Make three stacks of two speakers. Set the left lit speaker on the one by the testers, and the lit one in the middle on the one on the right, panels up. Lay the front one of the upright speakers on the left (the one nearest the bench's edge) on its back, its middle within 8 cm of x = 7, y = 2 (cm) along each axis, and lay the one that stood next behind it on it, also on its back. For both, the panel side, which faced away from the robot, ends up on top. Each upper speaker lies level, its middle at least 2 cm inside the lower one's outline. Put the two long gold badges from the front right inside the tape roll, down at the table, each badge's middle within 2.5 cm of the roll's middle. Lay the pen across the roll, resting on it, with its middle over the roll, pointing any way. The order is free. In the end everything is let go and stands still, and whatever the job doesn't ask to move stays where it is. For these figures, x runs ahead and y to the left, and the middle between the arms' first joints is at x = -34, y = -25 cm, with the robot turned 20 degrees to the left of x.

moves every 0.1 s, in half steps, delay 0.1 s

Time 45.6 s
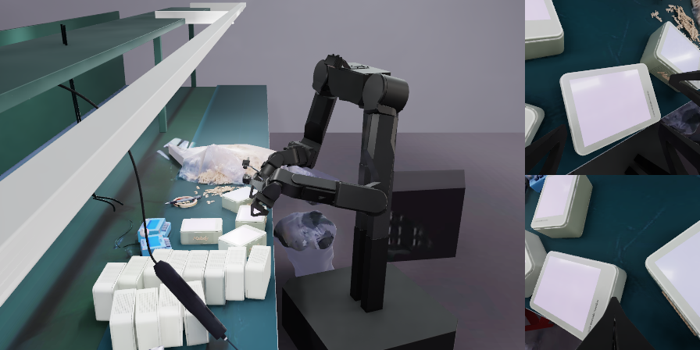C520 R487694708445572459481537591000e538673793 L493690677456575549531462587089e591669642

R507506498 L496498492
R505504498 L496500492
R503502497 L500502494
hold
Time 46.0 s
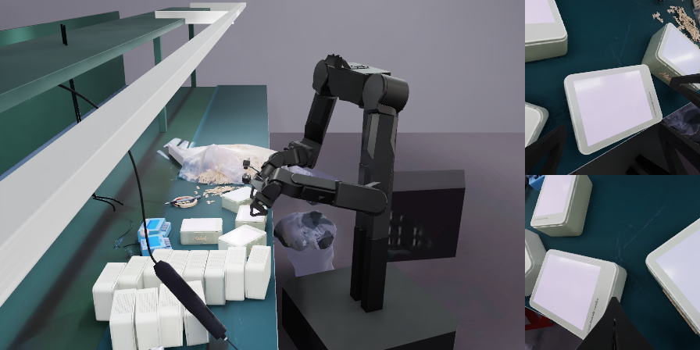C520 R488694708445573459481537591000e539673793 L493689676455575549531462587089e591669642

hold
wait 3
R502512501 L500512500
R502524501 L498524499501502498500
R503544503 L501538498
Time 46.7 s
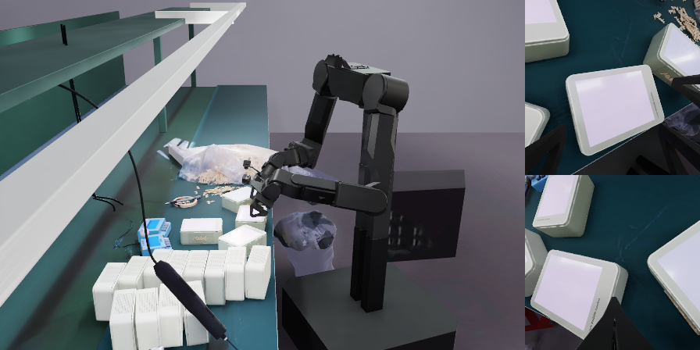C520 R488695707445572458480537591000e540673793 L492690676455575549532462587089e591669641

R499552504 L500546500
R495550502 L501544504e500498494
R495544496 L505544510e501500498
R495524490 L507526515
